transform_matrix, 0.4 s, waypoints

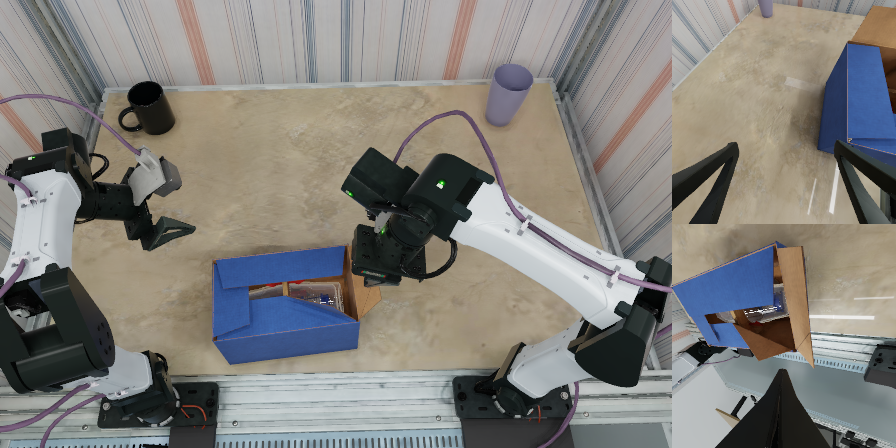R 133 -51 233, -8 32 -94, -11 -94 -32, 0. L 286 256 206, 29 -71 -65, -93 -37 0, 91. Camera -169 -2 936, 50 0 -87, -2 -100 -1
right matrix: 0.991 -0.106 -0.082 0.133 -0.074 -0.943 0.325 -0.051 -0.112 -0.316 -0.942 0.233; gripper: 0.000
left matrix: 0.239 -0.927 0.288 0.286 -0.599 -0.374 -0.708 0.256 0.764 -0.004 -0.645 0.206; gripper: 0.091

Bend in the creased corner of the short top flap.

right matrix: 0.995 0.090 -0.035 0.122 0.096 -0.960 0.263 -0.098 -0.010 -0.265 -0.964 0.229
left matrix: 0.240 -0.927 0.287 0.286 -0.599 -0.374 -0.708 0.256 0.764 -0.002 -0.645 0.205
